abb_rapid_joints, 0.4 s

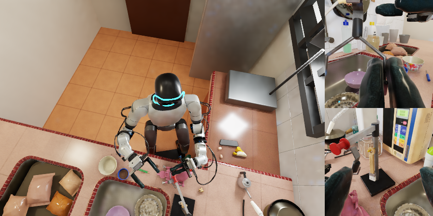R joints -28 -32 -22 -33 42 65 26, 341 -119 344, 80 59 -10, 59 -80 -2, 73. L joints -31 13 -4 14 -27 7 -66, 324 -7 263, 27 -95 18, -96 -26 4, 3. Camera 371 -66 1127, -43 5 -90, 12 99 0
T_ROB_R: MoveAbsJ [-28.2,-31.7,-22.3,-32.7,42.1,65.5,25.8], vmax, fine, tool0;
T_ROB_R: g_MoveTo 72.8;
T_ROB_L: MoveAbsJ [-30.6,12.6,-4.3,14.3,-27.2,7.1,-66.3], vmax, fine, tool0;
T_ROB_L: g_MoveTo 2.6;

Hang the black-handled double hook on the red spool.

T_ROB_L: MoveAbsJ [-31.3,6.2,-1.7,21.3,-30.9,-2.4,-69.4], vmax, fine, tool0;
T_ROB_L: g_MoveTo 0.0;
